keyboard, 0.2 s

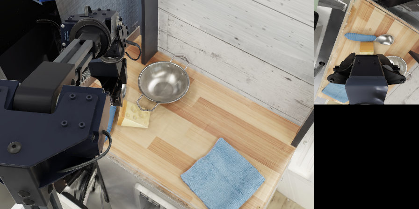R -64 541 372, 6 100 -1, 12 0 99, 44. Camera 632, 0 84 54, 100 0 0

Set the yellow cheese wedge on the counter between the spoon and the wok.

esc
